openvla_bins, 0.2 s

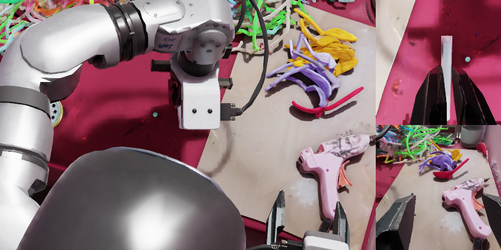R 153 101 658, 17 -85 50, 98 18 -3, 66. L -8 -32 756, -18 50 85, -98 0 -22, 9. Camera 775, 0 -23 -97

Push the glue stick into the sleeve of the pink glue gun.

135 120 136 120 136 130 76 133 131 124 125 117 101 0
